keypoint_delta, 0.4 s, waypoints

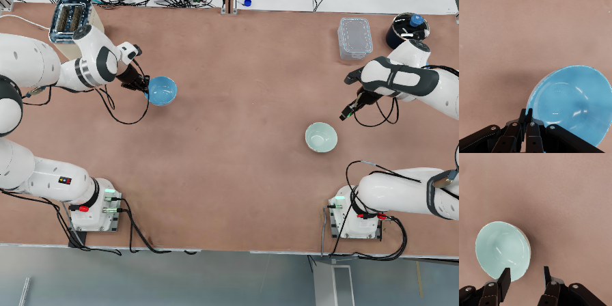R 481 978 474, -23 96 -18, 80 29 53, 46. L -345 1006 598, 28 96 0, 96 -28 0, 5. Camera 1124, 1 95 30, 100 -1 0

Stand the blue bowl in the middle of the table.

R489543490493497498498502504 L681513484494501486504498493
